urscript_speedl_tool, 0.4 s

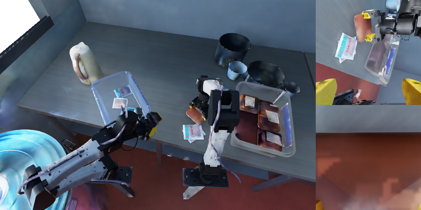R 228 863 521, 0 100 -6, 63 -5 -78, 71. L -13 691 360, 75 45 48, 38 -89 25, 72. Camera 890, -1 83 56, 100 1 0

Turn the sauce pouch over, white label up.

speedl(in_tool([0.001, -0.001, -0.031, -0.01, 0.00, 0.00]), a=5) # right
rq_move(77) # right
speedl(in_tool([0.000, 0.003, -0.002, -0.03, 0.00, 0.00]), a=5) # left
rq_move(62) # left
